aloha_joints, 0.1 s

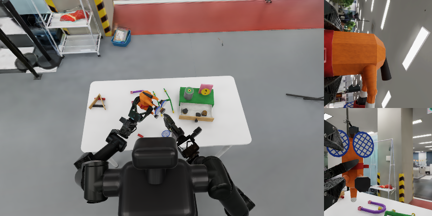R joints 26 -31 20 -135 -103 -3 -5, 394 -45 258, 84 54 -2, -1 -1 -100, 53. L joints -21 32 -54 -79 36 -48 -2, 523 49 265, 71 -58 40, -63 -77 0, 72. Camera -96 -15 1280, 47 -2 -88, -3 -100 0
[-0.370, 0.565, -0.950, -1.373, 0.621, -0.837, -0.034, 0.76, 0.460, -0.540, 0.356, -2.363, -1.803, -0.054, -0.080, 0.56]

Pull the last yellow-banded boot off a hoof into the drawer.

[-0.370, 0.565, -0.950, -1.373, 0.621, -0.837, -0.034, 0.32, 0.418, -0.593, 0.320, -2.272, -1.884, 0.011, -0.015, 0.55]
